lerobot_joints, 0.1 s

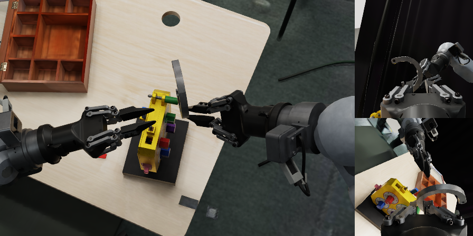R joints -10 61 -24 104 -1 -1 -63, 415 146 261, 1 84 -54, 58 43 69, 13. L joints 108 -8 -30 -109 -87 -44 45, 371 201 284, 55 -81 21, -83 -51 23, 25. Camera 108 33 1015, 35 15 -92, 40 -92 0
{"right_j1.pos": -10.4, "right_j2.pos": 60.6, "right_j3.pos": -23.7, "right_j4.pos": 104.2, "right_j5.pos": -0.8, "right_j6.pos": -0.9, "right_j7.pos": -63.4, "right_grip.pos": 15, "left_j1.pos": 108.2, "left_j2.pos": -8.4, "left_j3.pos": -29.8, "left_j4.pos": -108.6, "left_j5.pos": -86.7, "left_j6.pos": -43.5, "left_j7.pos": 44.9, "left_grip.pos": 28}

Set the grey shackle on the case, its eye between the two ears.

{"right_j1.pos": -10.4, "right_j2.pos": 60.6, "right_j3.pos": -23.7, "right_j4.pos": 104.2, "right_j5.pos": -0.8, "right_j6.pos": -0.9, "right_j7.pos": -63.4, "right_grip.pos": 0, "left_j1.pos": 101.2, "left_j2.pos": -14.4, "left_j3.pos": -24.9, "left_j4.pos": -109.7, "left_j5.pos": -83.8, "left_j6.pos": -40.7, "left_j7.pos": 43.3, "left_grip.pos": 30}
